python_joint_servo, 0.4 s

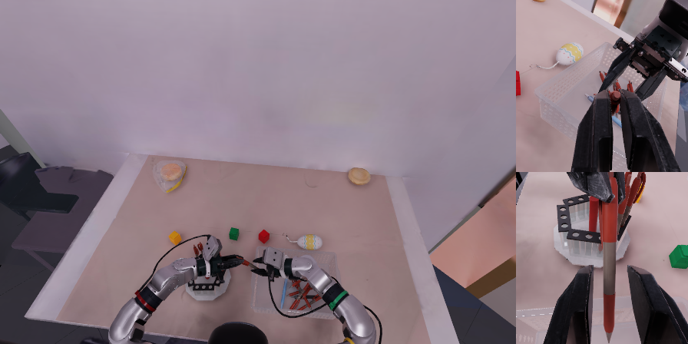R joints -81 -61 69 4 67 11 44, 330 -8 158, 16 88 -44, 99 -13 10, 26. L joints -56 68 -38 -6 -92 30 -28, 330 39 196, 36 -91 -21, -84 -41 36, 8. Camera -46 -31 991, 68 3 -73, 6 -100 1
right.servo_j([-1.405, -1.066, 1.212, 0.079, 1.173, 0.198, 0.773])
right.gripper.move(0.026)
left.servo_j([-0.981, 1.190, -0.662, -0.100, -1.611, 0.519, -0.486])
left.gripper.move(0.008)

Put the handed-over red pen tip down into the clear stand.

right.servo_j([-1.475, -1.159, 1.232, 0.121, 1.042, 0.161, 1.004])
right.gripper.move(0.032)
left.servo_j([-1.096, 1.324, -0.661, -0.085, -1.659, 0.695, -0.523])
left.gripper.move(0.000)
